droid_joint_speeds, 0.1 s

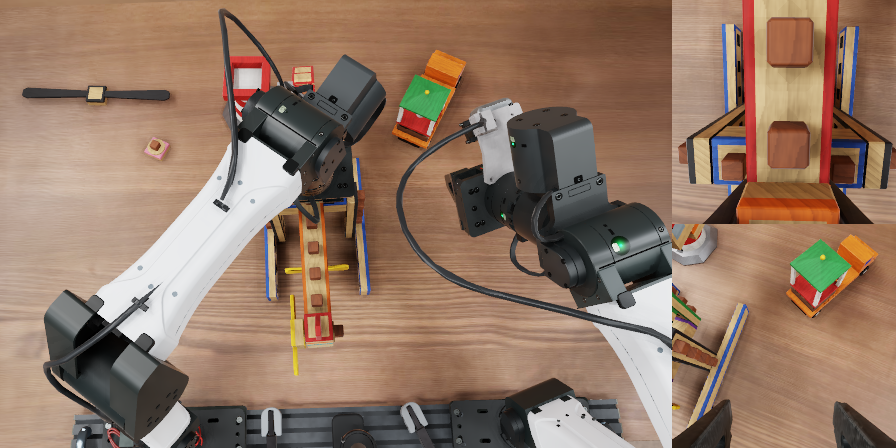R joints 20 65 70 -55 0 0, 289 -150 265, 60 21 -77, 32 -95 0, 49. L joints -38 102 100 -77 -9 -39, 309 44 204, 24 2 -97, 5 -100 -1, 31. Camera 27 25 885, 31 -2 -95, -3 -100 1

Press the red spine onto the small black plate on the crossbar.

[0.00, 0.00, 0.00, 0.00, 0.00, 0.00, 0.48, -0.01, -0.01, -0.01, 0.01, 0.00, -0.01, 1.00]
